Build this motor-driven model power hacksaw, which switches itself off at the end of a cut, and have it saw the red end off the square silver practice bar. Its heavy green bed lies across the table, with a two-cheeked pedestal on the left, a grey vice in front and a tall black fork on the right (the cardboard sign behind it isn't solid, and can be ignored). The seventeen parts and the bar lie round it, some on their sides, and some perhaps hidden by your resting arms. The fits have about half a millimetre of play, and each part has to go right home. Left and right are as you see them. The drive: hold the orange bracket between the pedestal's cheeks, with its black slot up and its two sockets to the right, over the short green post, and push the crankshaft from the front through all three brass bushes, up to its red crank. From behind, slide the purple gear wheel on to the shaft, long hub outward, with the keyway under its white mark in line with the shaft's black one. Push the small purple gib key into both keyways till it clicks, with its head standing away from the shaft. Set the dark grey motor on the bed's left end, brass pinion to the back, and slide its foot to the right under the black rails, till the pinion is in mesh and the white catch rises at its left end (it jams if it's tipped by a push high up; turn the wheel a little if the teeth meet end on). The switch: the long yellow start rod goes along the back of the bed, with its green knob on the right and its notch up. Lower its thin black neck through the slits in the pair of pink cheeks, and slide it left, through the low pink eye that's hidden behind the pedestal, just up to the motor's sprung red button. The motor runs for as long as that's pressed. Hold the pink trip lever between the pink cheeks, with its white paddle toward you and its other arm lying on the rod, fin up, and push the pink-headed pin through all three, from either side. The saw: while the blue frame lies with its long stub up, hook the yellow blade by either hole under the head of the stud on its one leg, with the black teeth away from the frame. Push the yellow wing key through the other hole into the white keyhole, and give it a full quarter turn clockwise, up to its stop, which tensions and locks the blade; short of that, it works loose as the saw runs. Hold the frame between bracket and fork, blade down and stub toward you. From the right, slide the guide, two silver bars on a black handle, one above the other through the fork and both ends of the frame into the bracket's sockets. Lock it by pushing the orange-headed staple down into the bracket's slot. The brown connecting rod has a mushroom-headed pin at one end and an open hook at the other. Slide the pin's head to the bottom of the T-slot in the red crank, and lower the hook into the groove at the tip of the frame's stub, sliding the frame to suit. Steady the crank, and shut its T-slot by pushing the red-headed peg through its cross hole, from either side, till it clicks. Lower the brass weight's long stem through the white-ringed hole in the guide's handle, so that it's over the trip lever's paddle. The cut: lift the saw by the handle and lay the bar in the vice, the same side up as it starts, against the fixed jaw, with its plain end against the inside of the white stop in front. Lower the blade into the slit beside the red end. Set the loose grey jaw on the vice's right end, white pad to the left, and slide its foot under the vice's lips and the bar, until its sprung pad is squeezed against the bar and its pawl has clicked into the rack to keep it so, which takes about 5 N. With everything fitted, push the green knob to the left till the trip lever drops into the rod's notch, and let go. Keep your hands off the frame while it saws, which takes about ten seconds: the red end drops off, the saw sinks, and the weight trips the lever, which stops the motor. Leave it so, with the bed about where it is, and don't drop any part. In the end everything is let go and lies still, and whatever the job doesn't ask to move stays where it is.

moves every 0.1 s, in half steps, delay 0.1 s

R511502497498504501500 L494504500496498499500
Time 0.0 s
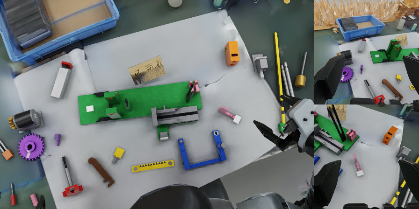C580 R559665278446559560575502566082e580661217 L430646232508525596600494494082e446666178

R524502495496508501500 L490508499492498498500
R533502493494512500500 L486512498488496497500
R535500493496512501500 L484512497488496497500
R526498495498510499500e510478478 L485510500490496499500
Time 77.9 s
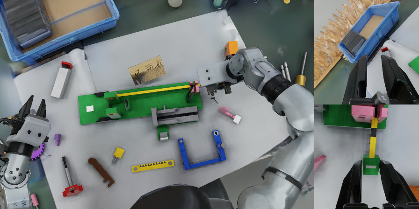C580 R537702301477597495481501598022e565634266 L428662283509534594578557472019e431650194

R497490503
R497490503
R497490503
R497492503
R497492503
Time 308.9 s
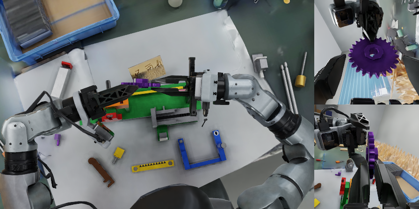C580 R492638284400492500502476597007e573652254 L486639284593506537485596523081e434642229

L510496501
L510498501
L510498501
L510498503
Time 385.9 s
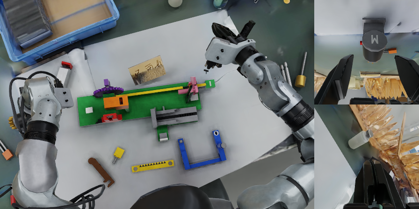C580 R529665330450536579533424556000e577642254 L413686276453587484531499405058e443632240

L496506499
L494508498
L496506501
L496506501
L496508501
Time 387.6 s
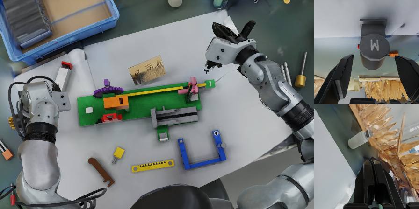C580 R529665330450536579533424555000e577642254 L410691275453586483531499405058e443635240

L499508502
L498508501
L497508503
L499508504
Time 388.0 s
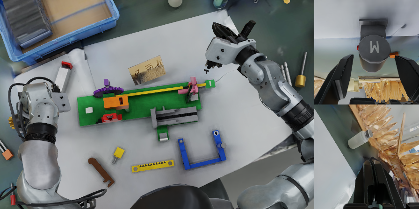C580 R529665330450536579533424555000e577642254 L409692274453586483531499405058e443636240

L499506504
L499506504
L499506504
L498508501
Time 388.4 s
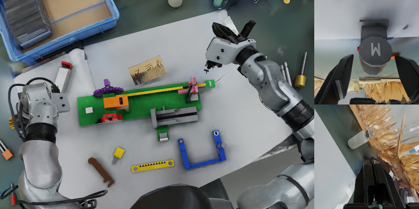C580 R529665330450536579533424555000e577642254 L409693274453586483531499405058e443637240

L498508501
L499504502
hold
L501500504
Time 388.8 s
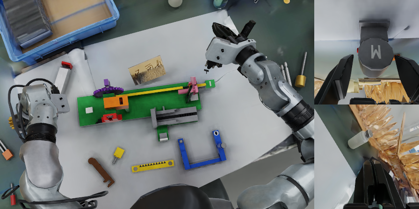C580 R529665330450536579533424555000e577642254 L408694274453586483531499405058e443638240

L501500504
hold
L503502503
L503502503
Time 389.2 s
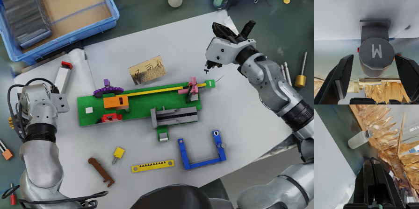C580 R529665330450536579533424555000e577642254 L408694274453587483531499405058e443638240

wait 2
L502500501502500501460
L502500501502500501460
L502500501500500500460
L502500501500500500461
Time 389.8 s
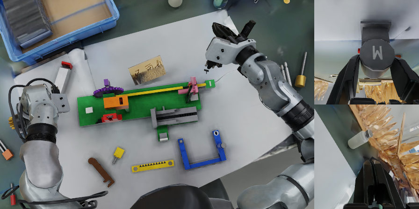C580 R529665330450536579533424555000e577642254 L408695274453587484531500405040e443638240

L499500502500502500461
L499500502501502498461
hold
hold
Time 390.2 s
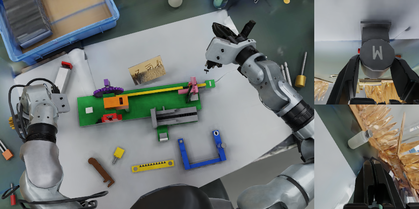C580 R529665330450536579533424555000e577642254 L408695275453587484531499405040e443638240

hold
hold
L502482501
L502466501
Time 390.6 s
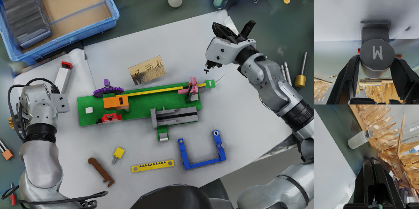C580 R529665330450536579533424555000e577642254 L408694274454587484531499405040e443636240

L507436504498508499490
L509416507498516499490
L517430507497530497490
L525456507496538493490
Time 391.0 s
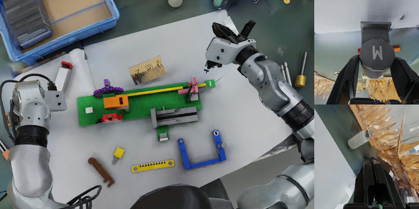C580 R529665330450536579533424555000e577642254 L410683275455589488523499403040e440630237

L533478509496544491490
L533482514498544491490
L523488513499530496490
L525490515501530496490
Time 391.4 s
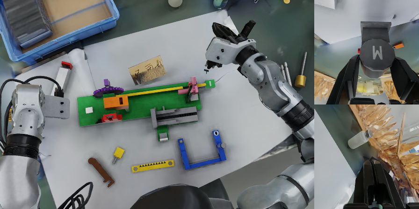C580 R529665330450536579533424555000e577642254 L415681276459591495500495400040e438625233

L527490516504534495490
L523488515504530495490
L527490516506530495490
L530490517508534494490
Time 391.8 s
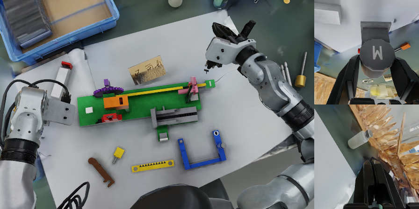C580 R529665330450536579533424555000e577642254 L418681277463593501485495401040e437624231

L527490516507528496490
L529490517507530496490
L532490518507534496490
L527488516507530496490
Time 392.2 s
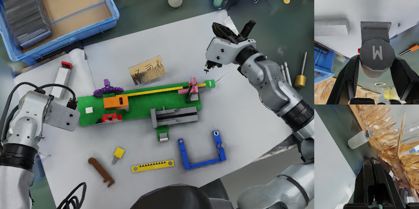C580 R529665330450536579533424555000e577642254 L422681278467594509468498405040e436623229

L529490517507532496490
L531490515509536496490
L527490514509530498490
L529490515509530498490
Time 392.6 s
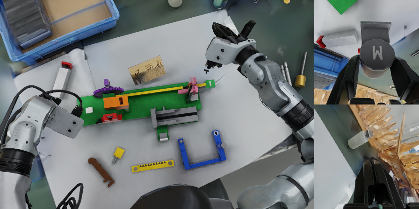C580 R529665330450536579533424555000e577642254 L427681278473595517451502413040e435623226

L533490516511534497490
L527488514511528499490
L530490513511532499490
L533490514513538499490
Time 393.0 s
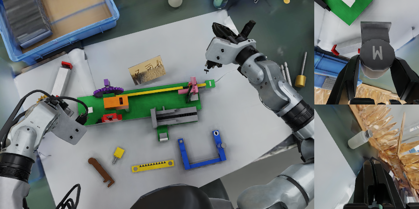C580 R529665330450536579533424555000e577642254 L431681279478595524437506422040e434622225

L528490512510530501490
L530490513512532503490
L532492513512536503490
L526490512512528503490
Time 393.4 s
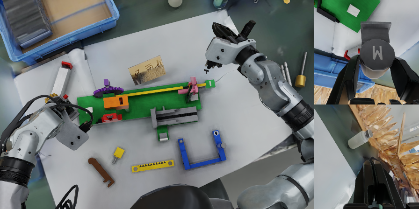C580 R529665330450536579533424555000e577642254 L435682279484594531424508436040e433622223

L526490512512528503490
L526492510511530505490
L524492511511528505490
L523494509511528505490
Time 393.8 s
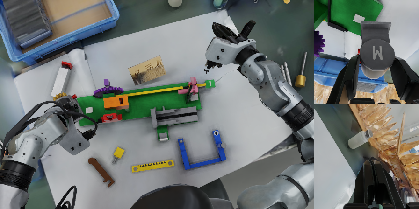C580 R529665330450536579533424555000e577642254 L439683279488592537414509450040e433622222

L521494508510528507490
L523496507510528507490
L519496507509520507490
L514498508509518507490
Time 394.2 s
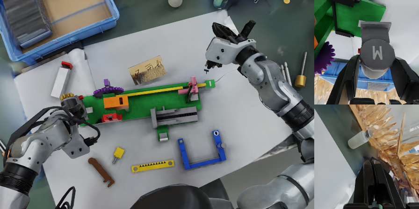C580 R529665330450536579533424555000e577642254 L442684279492590542407507465040e432622221

L514498508509516507490
L512500508509516507490
L512500508509516507490
L510500507507514506490
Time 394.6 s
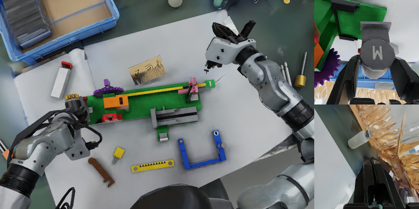C580 R529665330450536579533424555000e577642254 L443685278492589544404505473040e432623220

L509500507507512504490
L507502506505508504490
L507502506505506504490
L506500508505506504490
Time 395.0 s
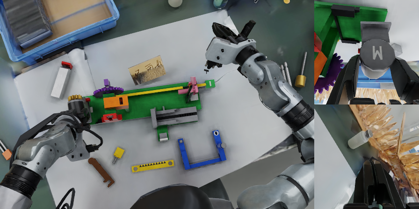C580 R529665330450536579533424555000e577642254 L444686278493589545402503479040e432623220

L506502508505506504490
L506502508505506504490
L507502506505506504490
L508502509506506502490
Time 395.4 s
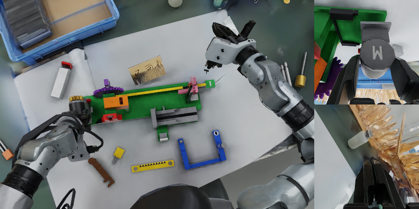C580 R529665330450536579533424555000e577642254 L444687278493589546402501482040e432624221

L508502509506506502490
L506502508505506504490
L506500508505506504490
L506496508504504501490
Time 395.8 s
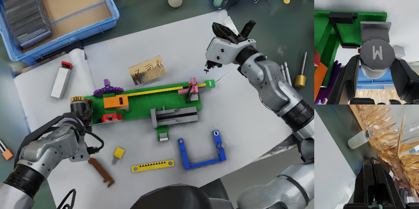C580 R529665330450536579533424555000e577642254 L445689278493588547401500484040e432624221

L506494508
L506494508
L504494509
L504494509
L504494507
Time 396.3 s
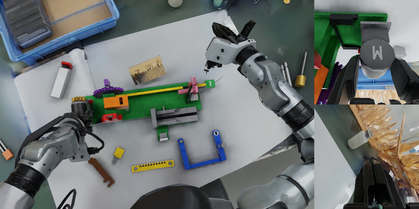C580 R529665330450536579533424555000e577642254 L445689278493588547401500485040e432624221

L504494507
L504494507
L504494507
L504494507
L504494507
L504494507
L504494507
L505494506
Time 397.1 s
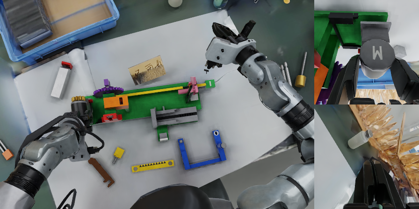C580 R529665330450536579533424555000e577642254 L445689278493588547401500485040e432624221

L503496503
L501496502
L501496502
L499496502
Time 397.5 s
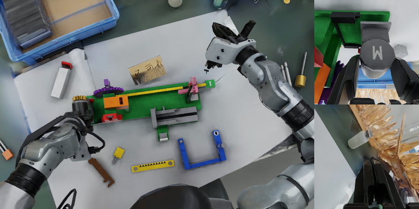C580 R529665330450536579533424555000e577642254 L446689278494588548401500486040e432624221

L499496502
L499496502
L499496504
L499496504
L499496502
L499496502
L499496502
L499498504504500501490
L497500503505498504490
L497502503
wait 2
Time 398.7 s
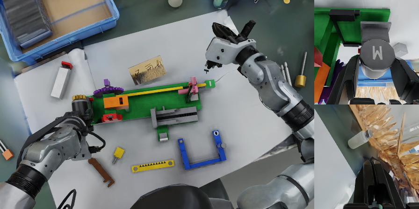C580 R529665330450536579533424555000e577642254 L445689279492586550401499486040e432625221

hold
hold
hold
hold
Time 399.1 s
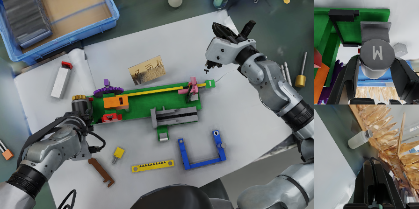C580 R529665330450536579533424555000e577642254 L445689279492586550401499485040e432625221

hold
L500502500
L500504500
L500506500
L499508502
L499510502
L498510501
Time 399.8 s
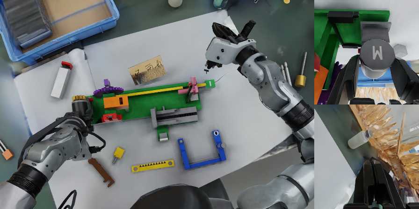C580 R529665330450536579533424555000e577642254 L445690279492586550401499485040e432625221

L498506499
L498506499
L500508500
L500512500
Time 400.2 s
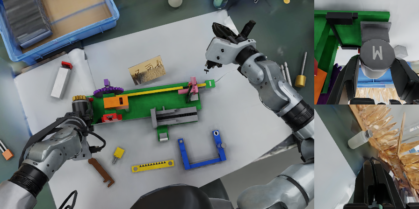C580 R529665330450536579533424555000e577642254 L445691279491586550401499485040e432626222

L500510500
L498508499
L498506499
L498504499
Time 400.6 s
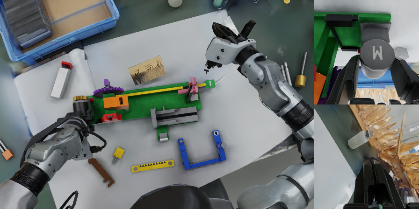C580 R529665330450536579533424555000e577642254 L445692279492586550401499485040e432626222

L499504498
L499504498
L499504498
L499504496
L499504496
L499504496
L499504496
L499504496
L499504496
L499504498
L499504498
L499504498
L499504498
L500500500
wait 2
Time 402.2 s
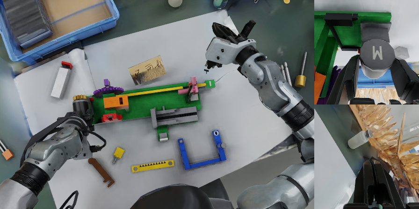C580 R529665330450536579533424555000e577642254 L445692279492586550401499485040e432626222

hold
hold
L500500500502500499514
L500500500502500499513
L502500501500500500510
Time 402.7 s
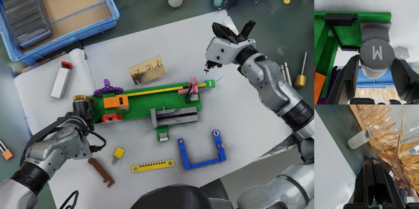C580 R529665330450536579533424555000e577642254 L445692280492586550401499485045e432626222

hold
L503502497
hold
hold
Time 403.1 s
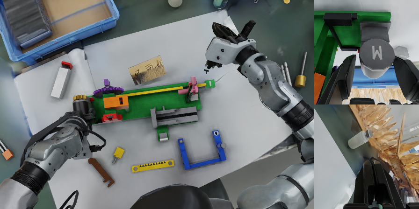C580 R529665330450536579533424555000e577642254 L445692279491586550401499485051e432626222

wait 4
L502500501501500498460
L502500501501500498460
L500500500500500500461
L500500500500500500461
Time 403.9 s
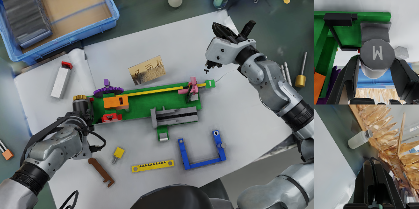C580 R529665330450536579533424555000e577642254 L445692279492586550401499485040e432626222

L500500500500500500461
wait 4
L501500498
L501500496
L501500496
L503500497
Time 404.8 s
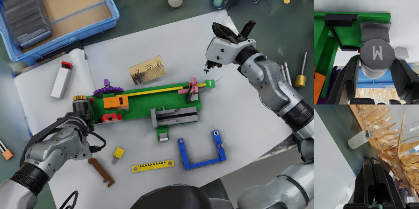C580 R529665330450536579533424555000e577642254 L445692279492586550401499485040e432626222

L504500499
L508500500
L508500502
L510500503
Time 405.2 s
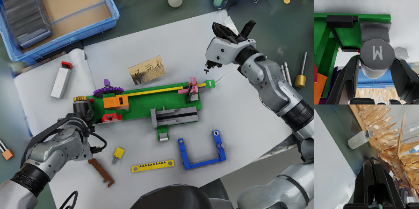C580 R529665330450536579533424555000e577642254 L445692279491586550401499485040e432626222

L512500503
L512500503
L512500503
L513500504
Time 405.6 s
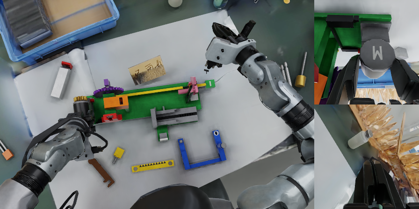C580 R529665330450536579533424555000e577642254 L446692279490586550401498484040e432626222

L514500502
L512500501
L510500501
L506500502
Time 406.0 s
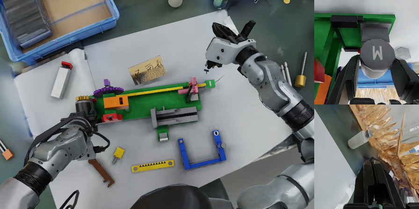C580 R529665330450536579533424555000e577642254 L447692279490586550401498484040e432626223

L506500502
L506500502
L506500502
L506500502
L506500502
L504500501
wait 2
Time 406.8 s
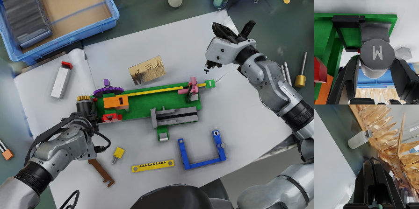C580 R529665330450536579533424555000e577642254 L448692279491586550401498485040e432626223

hold
L502500501502500499514
L500500500500500500512
L500500500500500500510
L496500499
L496498501
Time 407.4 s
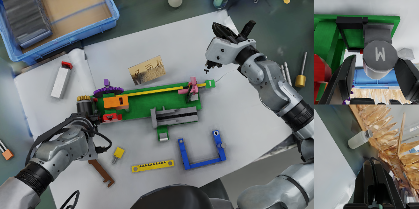C580 R529665330450536579533424555000e577642254 L448692279492586550401500485050e432626222

L496498501
L496498501
L496498501
L496498501
L496498501
L496498501
L496498501
L496498501
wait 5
L501484490
L504466480
L508458471
L513458468
L513476477
